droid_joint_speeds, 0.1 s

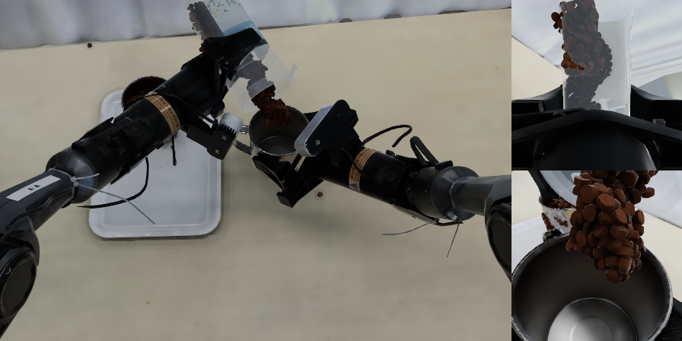R joints 13 118 -53 -49 -46 23, 439 -74 104, 60 69 -40, 76 -66 0, 79. L joints -23 128 -82 39 -43 78, 518 -33 203, 65 -76 -7, -18 -24 95, 68. Camera 6 -8 836, 47 -4 -88, -9 -100 -1

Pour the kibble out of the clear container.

[0.00, 0.00, 0.01, 0.00, 0.00, 0.00, 0.62, -0.01, -0.02, 0.02, 0.00, -0.05, 0.20, 0.73]
